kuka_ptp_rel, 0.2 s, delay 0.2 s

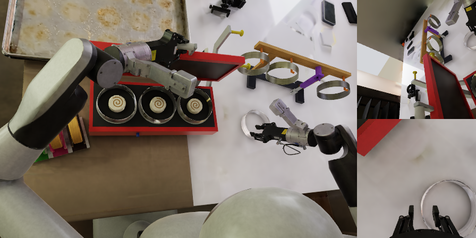R joints 59 105 -62 -114 57 45 45, 350 -382 73, 36 30 -88, 66 -75 1, 34. L joints -81 41 51 -96 -18 15 -51, 514 -6 349, 45 -83 -33, -57 2 -82, 19. Camera 153 203 864, 29 -31 -91, -11 -95 29

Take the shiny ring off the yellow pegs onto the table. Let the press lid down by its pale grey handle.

R: PTP_REL {A1 0.07, A2 0.55, A3 0.63, A4 0.38, A5 -0.49, A6 -0.08, A7 1.39}
R: GRIP(34.4)
L: PTP_REL {A1 0.44, A2 1.06, A3 -0.48, A4 -2.28, A5 -1.06, A6 1.76, A7 0.00}
L: GRIP(0.0)
